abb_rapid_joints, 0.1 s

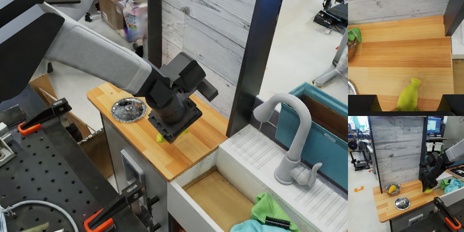R joints 0 154 108 -17 -12 3, 541 39 38, 44 21 -87, 5 -98 -21, 28. Camera 238 -378 626, 43 56 -71, 79 -61 0
MoveAbsJ [0.2,154.1,108.2,-16.9,-12.0,2.8], vmax, fine, tool0;
g_MoveTo 27.9;

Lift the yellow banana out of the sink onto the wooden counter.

MoveAbsJ [2.1,154.7,109.8,-7.4,-7.1,4.7], vmax, fine, tool0;
g_MoveTo 22.7;
